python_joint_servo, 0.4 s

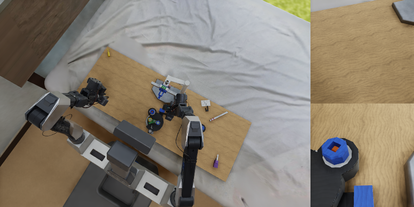R joints 30 138 -98 24 20 -70, 371 -30 73, -8 50 -86, 98 18 1, 34. L joints -2 78 -25 -4 -5 10, 256 309 199, 41 -11 -91, -23 -97 1, 23. Camera 148 -81 1229, 20 11 -97, 49 -87 0
right.servo_j([0.515, 2.404, -1.708, 0.425, 0.353, -1.228])
right.gripper.move(0.034)
left.servo_j([-0.036, 1.353, -0.435, -0.075, -0.079, 0.176])
left.gripper.move(0.023)

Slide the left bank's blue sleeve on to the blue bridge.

right.servo_j([0.538, 2.491, -1.806, 0.442, 0.338, -1.211])
right.gripper.move(0.032)
